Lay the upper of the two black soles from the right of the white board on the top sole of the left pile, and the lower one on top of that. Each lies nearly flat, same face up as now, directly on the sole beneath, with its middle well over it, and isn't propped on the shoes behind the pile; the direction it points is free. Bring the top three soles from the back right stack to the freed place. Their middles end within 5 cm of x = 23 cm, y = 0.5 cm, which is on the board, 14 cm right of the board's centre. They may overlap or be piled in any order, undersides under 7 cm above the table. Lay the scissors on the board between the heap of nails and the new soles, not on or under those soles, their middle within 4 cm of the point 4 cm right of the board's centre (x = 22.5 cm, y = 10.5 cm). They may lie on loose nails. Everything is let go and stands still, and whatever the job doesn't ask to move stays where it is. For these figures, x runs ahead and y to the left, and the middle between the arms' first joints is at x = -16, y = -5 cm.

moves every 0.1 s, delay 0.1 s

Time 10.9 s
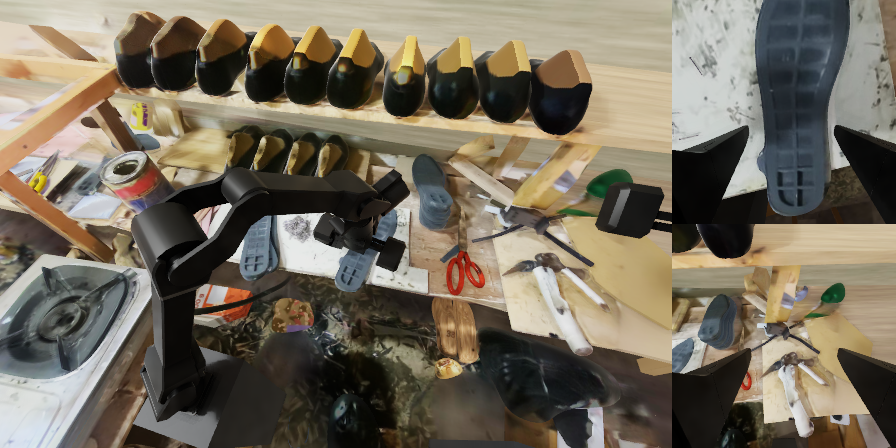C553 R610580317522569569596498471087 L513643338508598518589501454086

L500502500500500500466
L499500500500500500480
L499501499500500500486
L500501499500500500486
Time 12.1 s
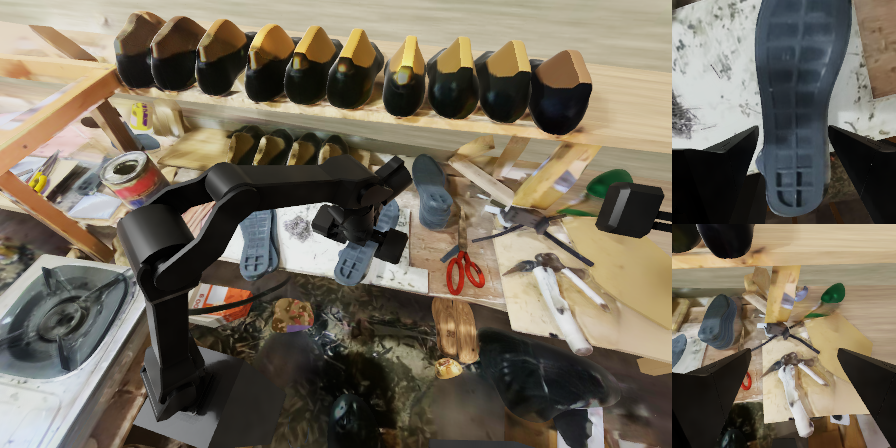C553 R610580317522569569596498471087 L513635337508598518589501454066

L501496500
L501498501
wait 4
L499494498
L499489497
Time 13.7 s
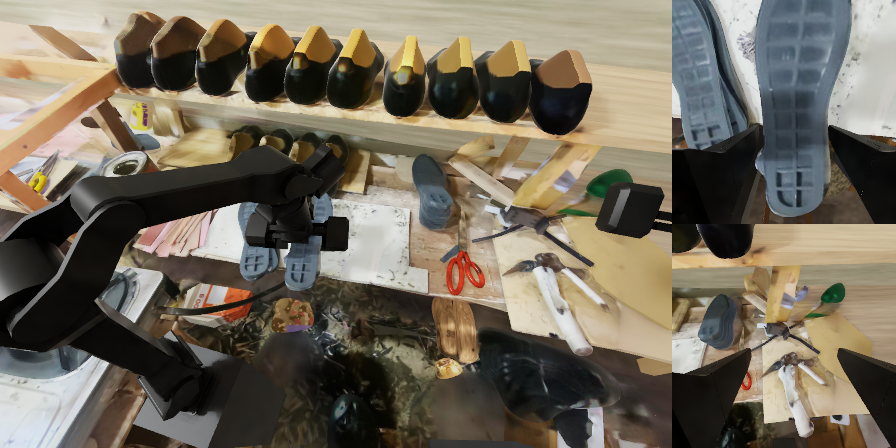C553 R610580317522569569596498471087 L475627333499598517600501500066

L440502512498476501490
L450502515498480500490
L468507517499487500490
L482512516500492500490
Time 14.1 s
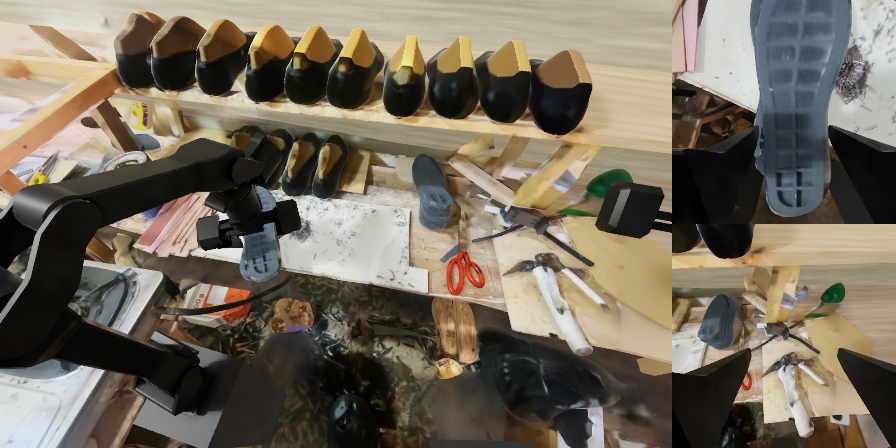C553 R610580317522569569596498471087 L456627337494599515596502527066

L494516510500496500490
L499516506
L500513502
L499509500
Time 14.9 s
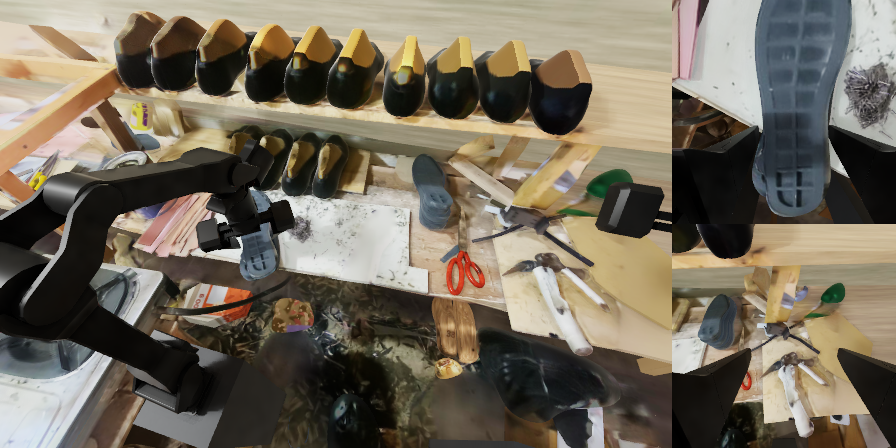C553 R610580317522569569596498471087 L453634341494599514595502532069

L500501500500500500516
hold
hold
hold
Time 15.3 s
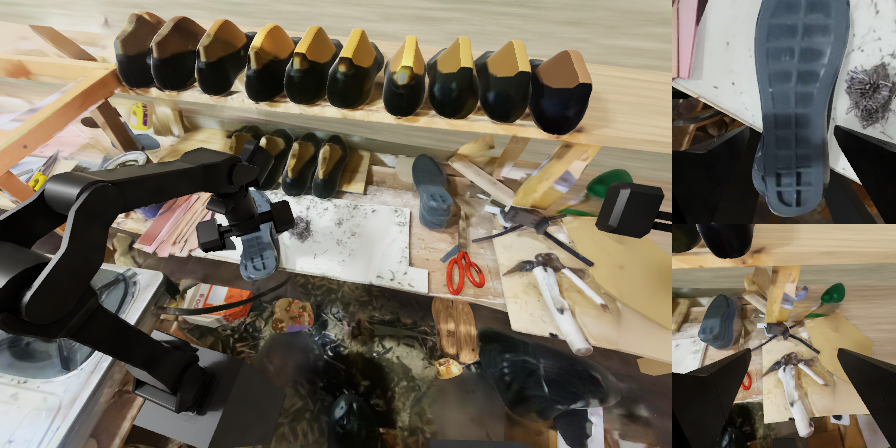C553 R610580317522569569596498471087 L453634341494599514595502532086

hold
R498501502 L500498500
R496503504 L500496499
R485511515501497500500 L500484500500501500500
R476519526502496500500 L500473500501502500500
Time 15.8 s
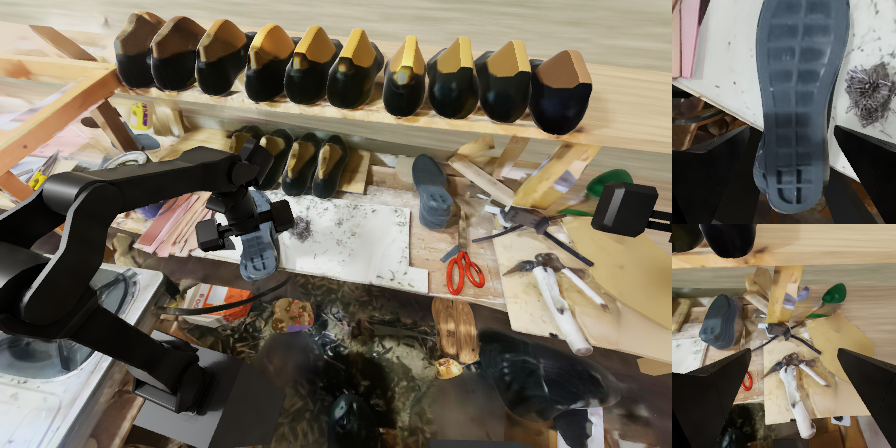C553 R608581319522568570596498473087 L453632341494599514595502532086

R465527536503494500500 L498461503506508502500
R460532542503493500500 L497455504509514503500
R456534545504493500500 L496453508515524503500
R456534546504493500500 L494453510520530502500
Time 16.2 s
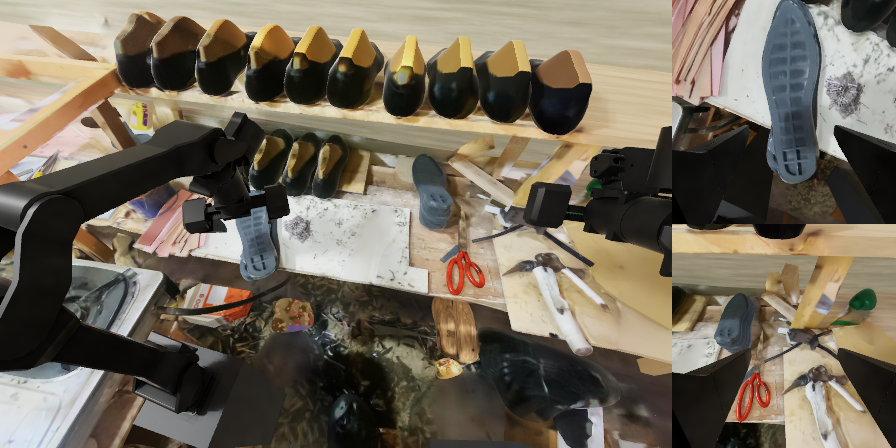C553 R592594335515565575598498482087 L452615342495596526599502514086

R456534546503493500500 L493463511522534500500
R455534545503492500500 L494470512522535498500
R456533544504493501500 L495483511520533496500
R457533544504493501500 L495490510519531495500
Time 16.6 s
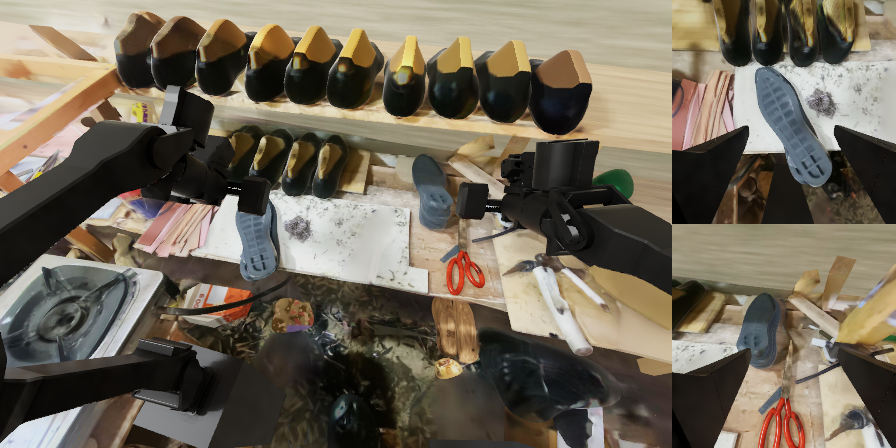C553 R576606351508562578600499491087 L450604347513586549596502472086

R464526537503494500500 L496497506513523495500
R470522530502495500500 L498498504509516496500
R483513519 L500499502505508497500
R490507511 L499500501502504499500
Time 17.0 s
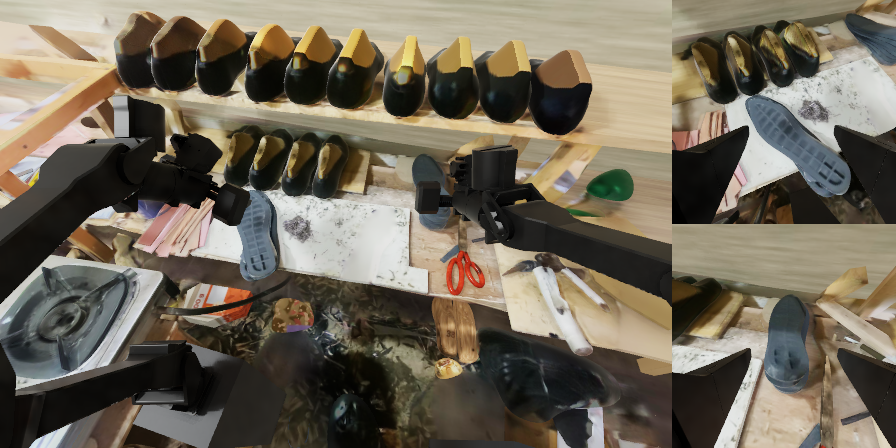C553 R561617365501559581600500499087 L448603349535575557584502445086

R496503504
R499501501
hold
hold
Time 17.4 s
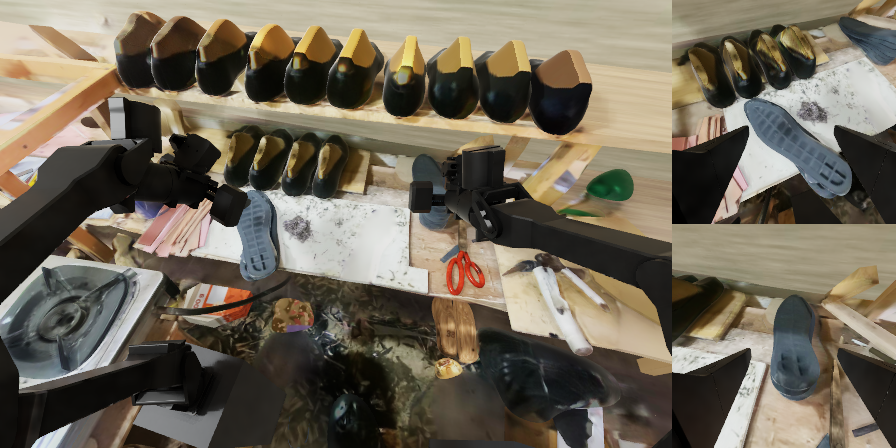C553 R561618366501559581600499499087 L449602349536574556583502444086

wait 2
R500502501
R501504503
R500510511
R500515517
R500517521
R500518522
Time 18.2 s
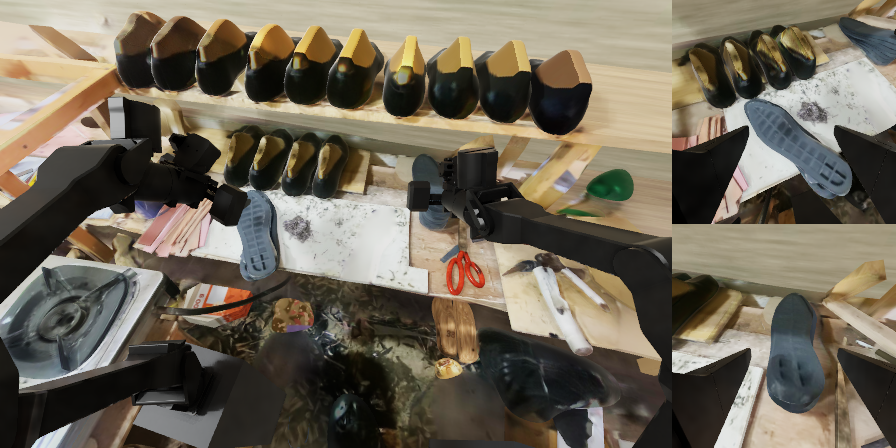C553 R561623370501559581600500498087 L449602349536574556583502444086

R500514515
R500512508
R500507503
R499504501
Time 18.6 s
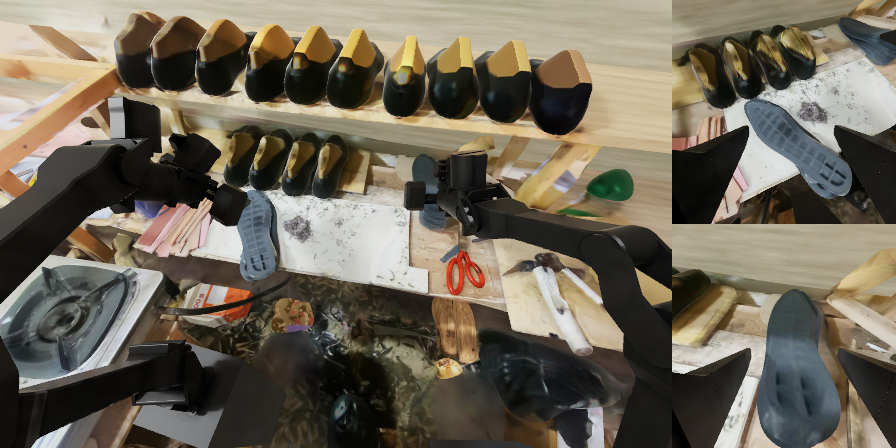C553 R561629375502559581600500498087 L449602349536574556583502444086

R500501501501500500460
R500501500501500500460
R499502500500500500474
R500502500499500500489
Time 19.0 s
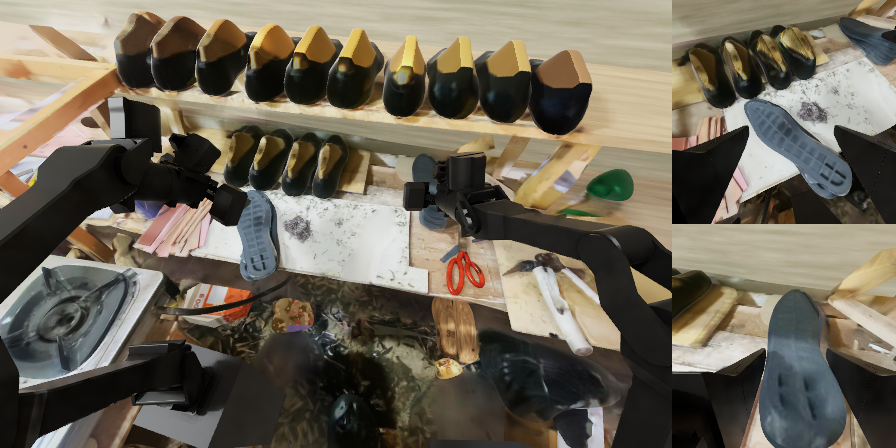C553 R561629376501558581600500499056 L449602349536574556583502444086

R500501500500500500490
R501501500500501500490
R500497499
R500494498
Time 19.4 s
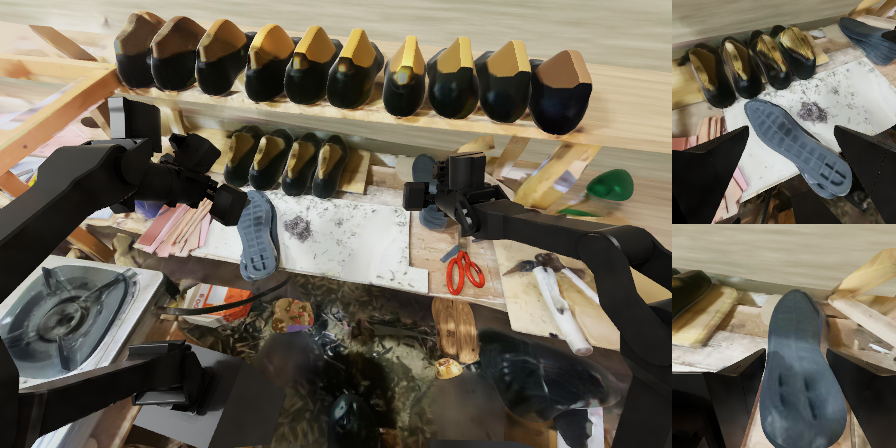C553 R561629376501558581600500499056 L449602349536574556583502444086

R500486496
R500477494
R500478495
R500485498
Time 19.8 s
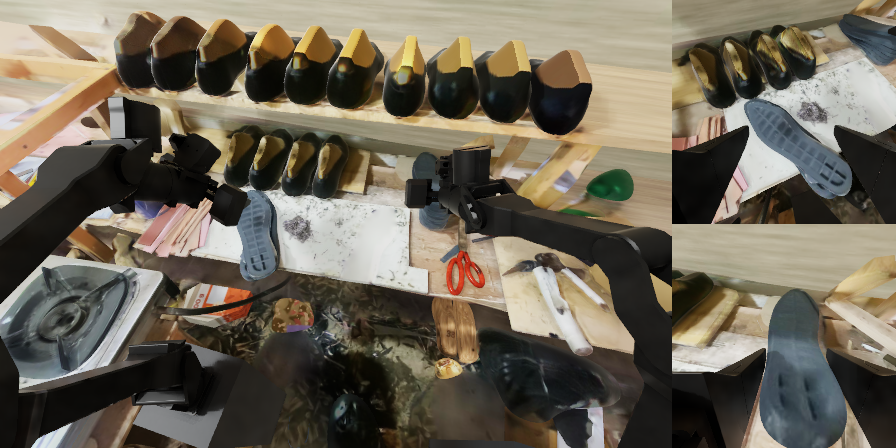C553 R561622374502559581600499498056 L449602349536574556583502444086

R500494499
R500496500
R500498500
R500497501
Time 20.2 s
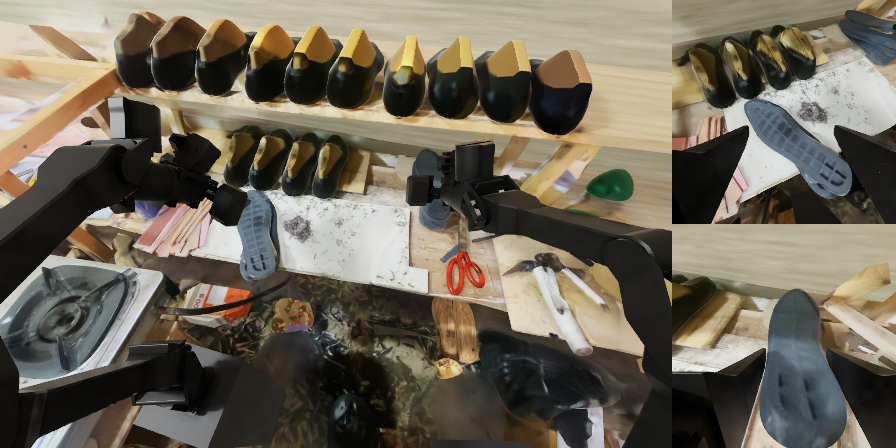C553 R561622373502559581600499498056 L449602349536574556583502444086

R500497501
R499497500
R500498500
hold
hold
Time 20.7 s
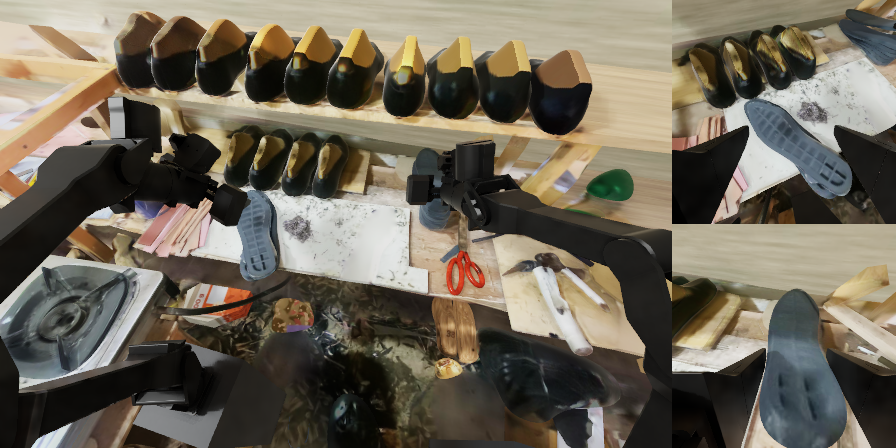C553 R561621373502559581600500498056 L449602349536574556583502444086

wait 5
R499499497501499499490
R495498495502499500490
R484499482506496500490
R474499470509494499490
R463501456512492500490
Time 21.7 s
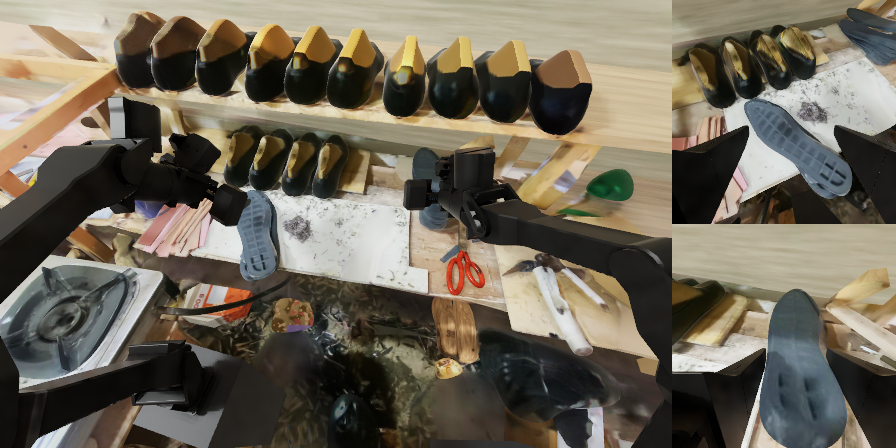C553 R555620367498552585600499503056 L449602349536574556583502444086

R456502449513490500490
R454503446510489500490
R454502446507489500490
R460508452504491500490
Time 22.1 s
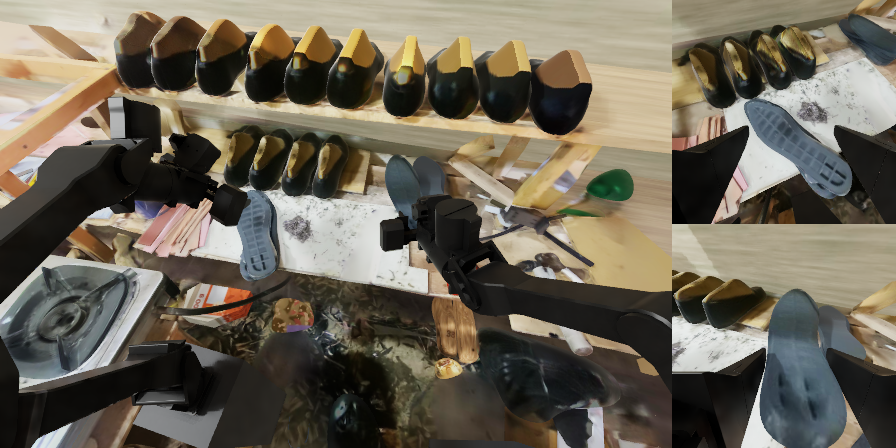C553 R538620346485539591598498518056 L449602349536574556583502444086

R466513459502492500490
R478527473500495500490
R486539483499497500490
R495541494
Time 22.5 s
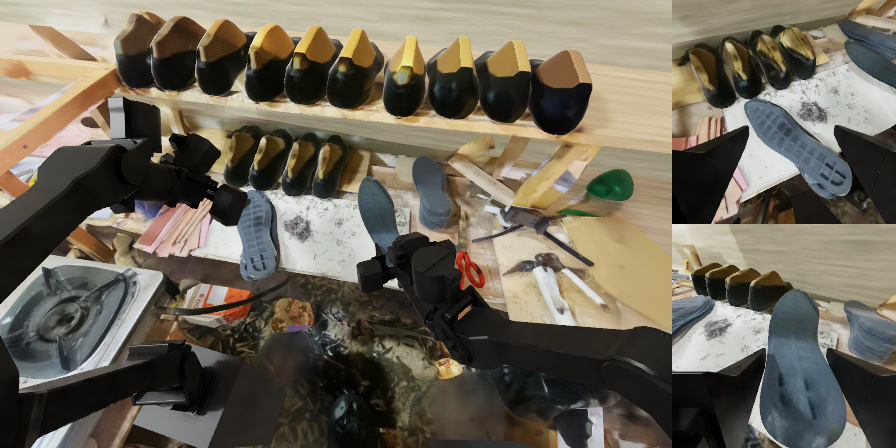C553 R528627334477538590597497525056 L449602349536574556583502444086

R499537498
R500526500
R501519500
R500510499
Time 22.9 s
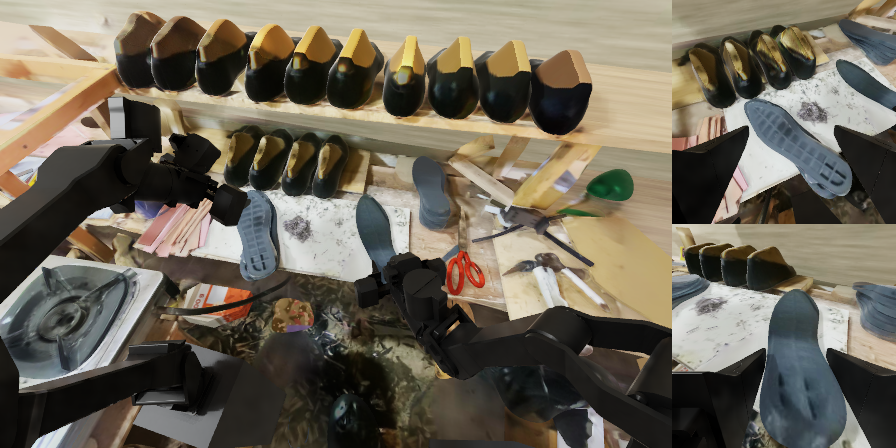C553 R527640333477538590597497526056 L449602349536574556583502444086

R501504500
R500503499499500499522
R500502499500500499522
R500502500500500500516
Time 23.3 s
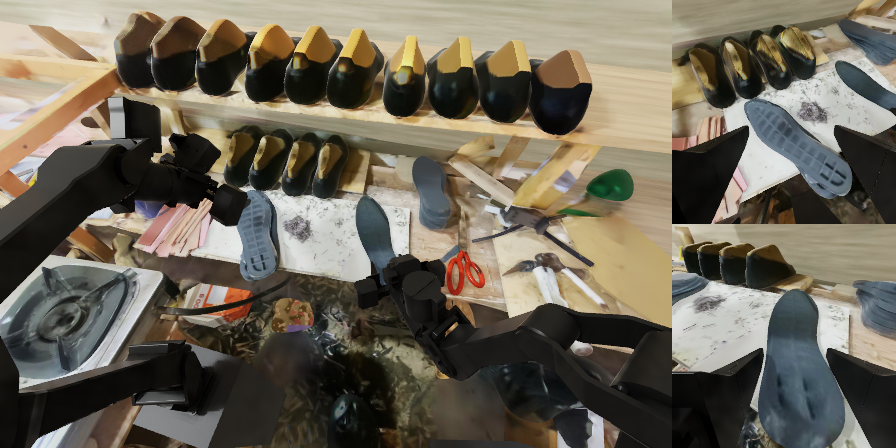C553 R528641333477538590597497525071 L449602349536574556583502444086

hold
hold
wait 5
R500496500500500500510
R500491500500500500510
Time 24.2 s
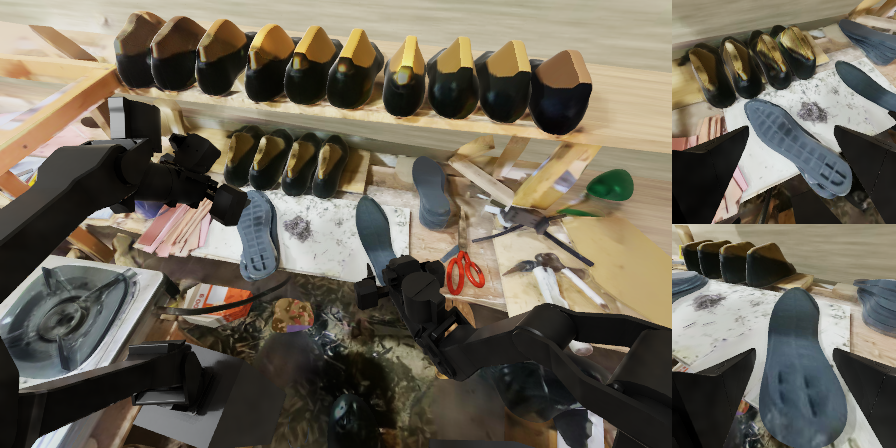C553 R527641333477538590597497525083 L449602349536574556583502444086

R502476501
R504463503
R516458514497504499500
R528460524494507499500
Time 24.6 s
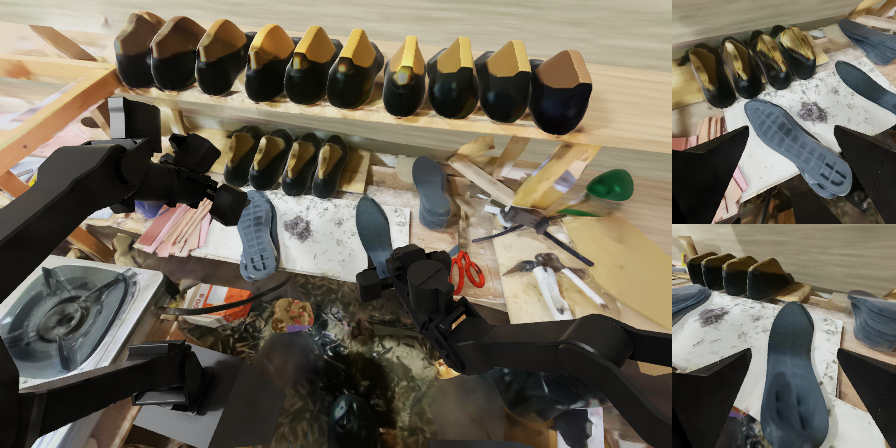C553 R529629335479539590597498524086 L449602349536574556583502444086

R541473537492510499500
R549487544491512499500
R552495546490513500500
R551499544490513500500
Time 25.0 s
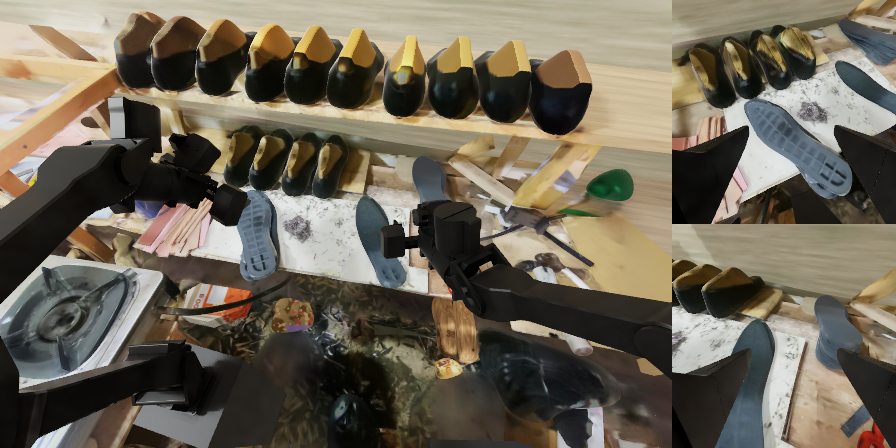C553 R548621352494550586600498508086 L449602349536574556583502444086

R540500535492510500500
R530500527493507501500
R518499516496504501500
R508500508
